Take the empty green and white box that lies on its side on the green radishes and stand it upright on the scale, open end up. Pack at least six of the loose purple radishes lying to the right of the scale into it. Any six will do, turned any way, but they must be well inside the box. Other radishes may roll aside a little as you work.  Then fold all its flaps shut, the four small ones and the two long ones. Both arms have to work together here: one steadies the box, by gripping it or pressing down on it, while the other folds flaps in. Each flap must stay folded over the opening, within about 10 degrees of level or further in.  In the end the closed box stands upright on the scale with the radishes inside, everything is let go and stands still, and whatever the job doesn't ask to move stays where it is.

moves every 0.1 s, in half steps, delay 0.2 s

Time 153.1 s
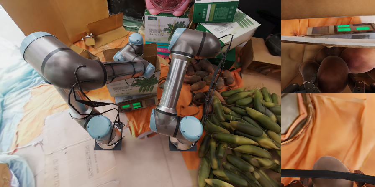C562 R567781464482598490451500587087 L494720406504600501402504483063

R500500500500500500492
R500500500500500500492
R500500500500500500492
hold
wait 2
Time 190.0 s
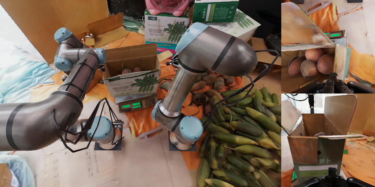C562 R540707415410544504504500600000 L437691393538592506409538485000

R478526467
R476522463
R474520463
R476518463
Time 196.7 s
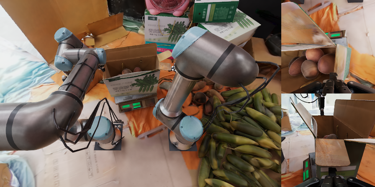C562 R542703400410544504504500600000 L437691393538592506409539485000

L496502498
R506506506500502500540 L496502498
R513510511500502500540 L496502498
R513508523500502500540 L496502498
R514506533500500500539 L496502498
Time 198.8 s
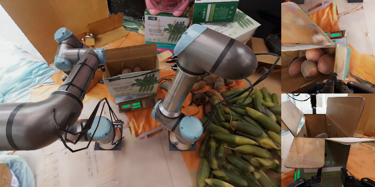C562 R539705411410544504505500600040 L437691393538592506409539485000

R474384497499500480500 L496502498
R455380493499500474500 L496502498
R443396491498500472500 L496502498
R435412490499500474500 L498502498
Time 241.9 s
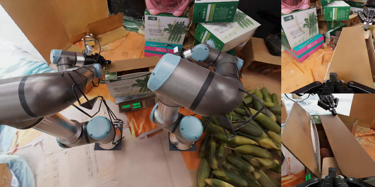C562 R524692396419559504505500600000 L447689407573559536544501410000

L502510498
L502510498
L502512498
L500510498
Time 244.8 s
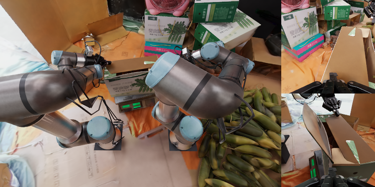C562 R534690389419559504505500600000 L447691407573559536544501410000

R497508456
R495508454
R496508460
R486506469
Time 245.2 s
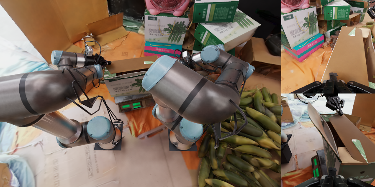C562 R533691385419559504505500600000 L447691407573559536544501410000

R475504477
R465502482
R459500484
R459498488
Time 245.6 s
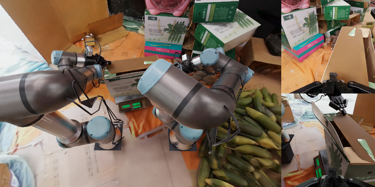C562 R532691380419559504505500600000 L447691407573559536544501410000

R457498488
R457498488
R455500489
R453500489
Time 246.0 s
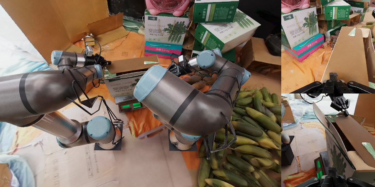C562 R527691379419559504505500600000 L447691407573559536544501410000

R457500488
R464480502
R473460516
R474440544
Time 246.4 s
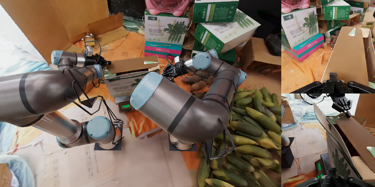C562 R522691377419559504505500600000 L447691407573559536544501410000

R476424569
R475424580
R475430584
R478454575
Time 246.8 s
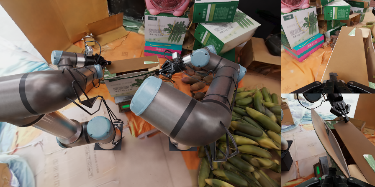C562 R519685381419559503505500600000 L447691407573559536544501410000

R482476565
R485496555
R487508549
R489514545
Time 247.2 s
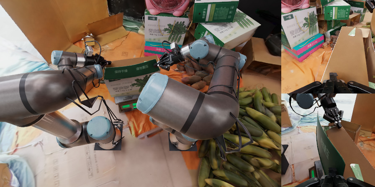C562 R516679390419559503505500600000 L447691407573559536544501410000

R488516541
R490516537
R492516535
R494512526
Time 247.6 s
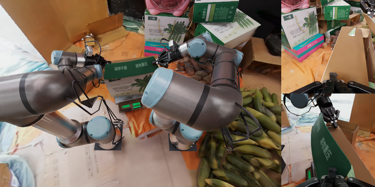C562 R515681396419559503505500600000 L447691407573559536544501410000

R495514520
R497516514
R497518510
R496520508
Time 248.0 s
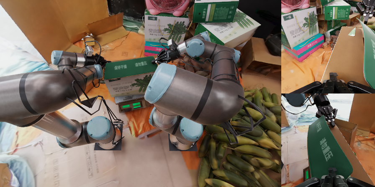C562 R514683399419559503505500600000 L447691407573559536544501410000

R496520506
R498518504
R498518504
R500500500
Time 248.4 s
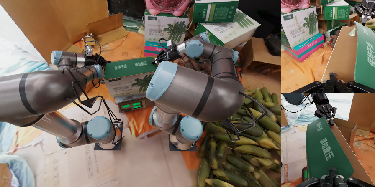C562 R514685400419559504505500600000 L447691407573559536544501410000

hold
R504490496
R508482492
R507480490
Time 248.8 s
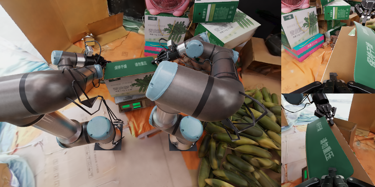C562 R514685400419559504505500600000 L447691407573559536544501410000

R508482494
R504488496
R502492500
R502496500
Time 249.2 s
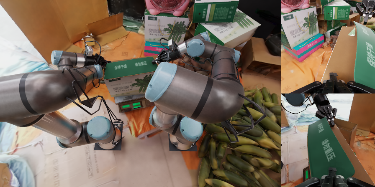C562 R515683399419559503505501600000 L447691407573558536544501410000

hold
hold
hold
hold
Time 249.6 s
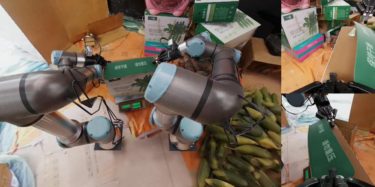C562 R515682399419559503505500600000 L447691407573558536544501410000

hold
L498494498498508500500
L496484498498516500500
L494484500498522500500
L492486502498524500500
L490486505500522500500
L490490505500520500500
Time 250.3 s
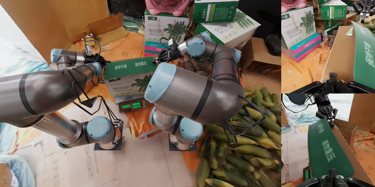C562 R515682399419559504505500600000 L447690407574559531539500408000

L490494507500518500500
L492496506500516500500
L492496506500514498500
L494498504502514498500
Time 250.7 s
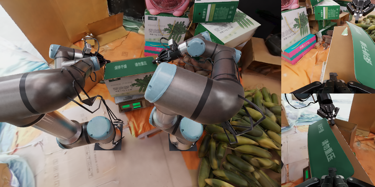C562 R515682399419559504505500600000 L446689407577559524531500405000

L496500502502512498500
L498504502502512500500
L498504502500512500500
L498504502500508500500
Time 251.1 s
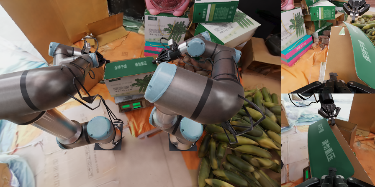C562 R515682399419559504505500600000 L445689407578559520525500403000

L498504502500506500500
L498504502
L498506502
L498506502
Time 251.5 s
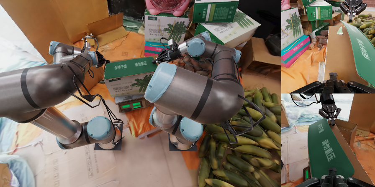C562 R515682399419559504505500600000 L445690407579559517521499402000

L498504502
hold
hold
hold
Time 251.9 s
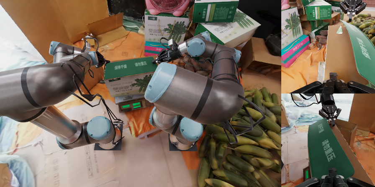C562 R515682399419559503505500600000 L445690408579559516521500402000

L498502500
L498504500
L498504500
L498504500
L500504500
L500504500
L500504500
L500504500
L498504500
L500504498
R496506504 L500504498
R494510506 L500504498
R492516508 L498504498
R490520509 L498504498
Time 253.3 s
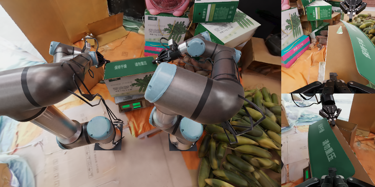C562 R515682399419559504505500600000 L445690408579558517521500402000

R490520509 L498504498
R490518509 L500504498
R492518508 L500504498
R492516508 L500504498
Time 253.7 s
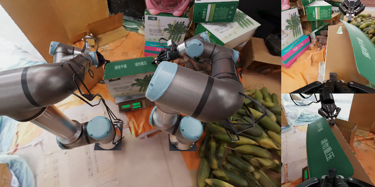C562 R514684400419559504505500600000 L445690408579558517521500402000

R494514506 L498504498
R494514506 L498504498
R494512504 L498504498
R494512504 L500504498
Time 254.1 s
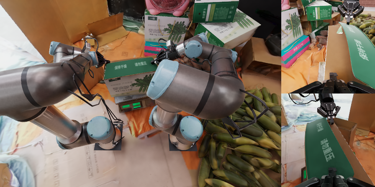C562 R513686401419559504505500600000 L445690408579558517521500402000

R494510504 L500504498
R496510504 L500504500
R496510504 L498504500
R496508502 L498504500
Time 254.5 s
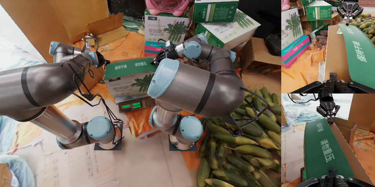C562 R512687402419559504505500600000 L445690408579558517521500402000

R496508502 L498504498
R498508502 L500504498
R498508500 L500504498
R498508500 L500504498
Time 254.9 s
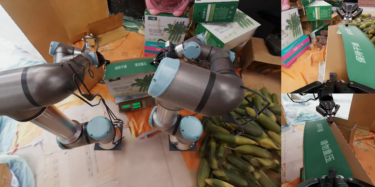C562 R512688402419559504505500600000 L445690408579558517521500402000

R498510500 L498504498
R500510500 L498504498
R500510500 L498504498
R500508500 L500504498
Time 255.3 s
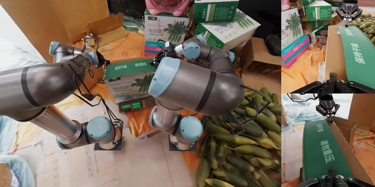C562 R512689402419559504505500600000 L445690408579558517521500402000

R500506500 L500504498
R500504500 L500504500
L498504500
L498504500
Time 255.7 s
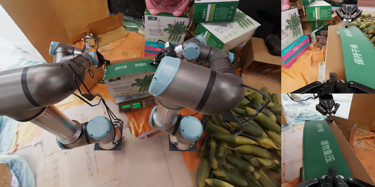C562 R512690402419559504505500600000 L445690408579558517521500402000

L498504498
L498504498
L500504498
L500504498
L500504500
L498504500
R500502500 L498504500
R500504500 L498504498
R500506500 L498504498
R500508500 L500504498
R500508500 L500504498
R500508500 L500504498
R500508500 L498504500
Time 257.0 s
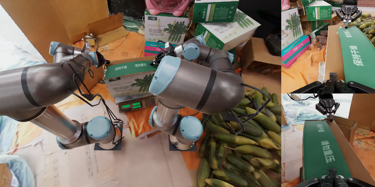C562 R512691402419559504505500600000 L445690408579558517521500402000

R500508500 L498504500
R500506500 L498504500
L498504498
L498504498
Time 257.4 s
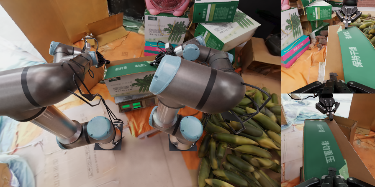C562 R512692402419559504505500600000 L445690408579558517521500402000

L500504498
R500500500 L500504498
L500504500
R500498500 L498504500
L498504500
R512482501500500500540 L488480497500500502540
R522468503500500500540 L476454495500500502540
R541444508500500500540 L457414492500500502540
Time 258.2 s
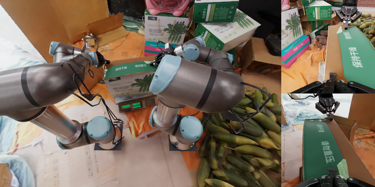C562 R512692402419559504505500600000 L445690408579558517521500402000

R557424511502500500540 L445378491502500500540
R567410512502500500540 L435354490502500500540
R573402512502500500540 L429340488500500500540
R569408510500500500540 L433348488500500500540
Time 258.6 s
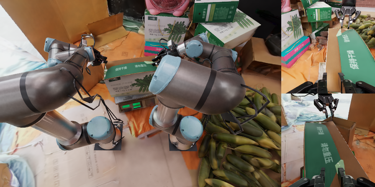C562 R516686403419559504505501600034 L441682407579559516521499402032

R563416510500500500540 L437360488500500500540
R545438507500500498536 L455398491502500500540
R528458504500500498521 L470434494502500500527
R516476503500500498509 L484462497502500500513
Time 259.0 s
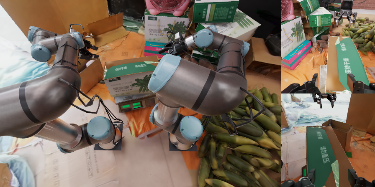C562 R524676405419558504505501600072 L433665406579559516521499402068

R508486502500500500507 L492480498502500500508
R504492500 L496488500
R504496500 L498492500
L498494500
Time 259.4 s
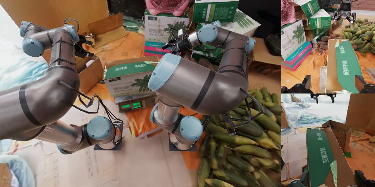C562 R526672405419559504505501600087 L430659405579559516521499402088

hold
hold
hold
hold
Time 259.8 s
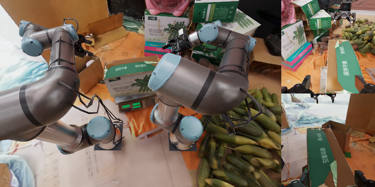C562 R527672405419558504505501600087 L430658405579558517521500402088

hold
hold
hold
hold
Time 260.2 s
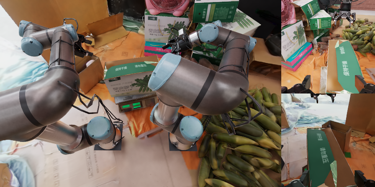C562 R527672405419559504505501600087 L430658405579558517521500402088

hold
hold
hold
hold
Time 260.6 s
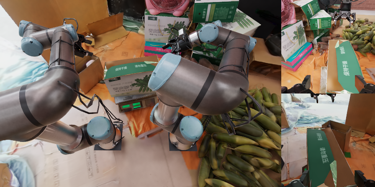C562 R527672405419559504505500600087 L430658405579558517521500402088

hold
hold
hold
hold
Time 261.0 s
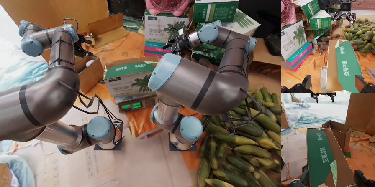C562 R527672405419559504505501600087 L430658405579558517521500402088

done
